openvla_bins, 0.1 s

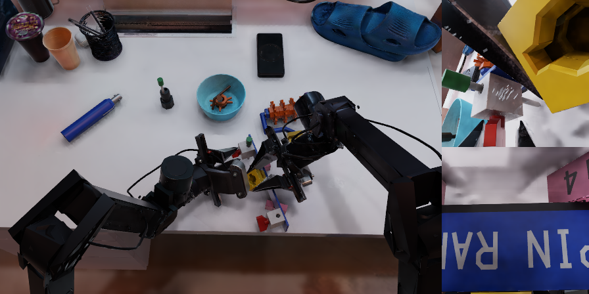R 70 70 824, -74 51 44, 32 84 -44, 34. L 29 19 879, 70 -44 57, 22 89 41, 23. Camera 843, -3 -46 -89

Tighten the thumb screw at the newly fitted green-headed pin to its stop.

128 128 128 128 128 128 67 126 130 126 128 128 128 69
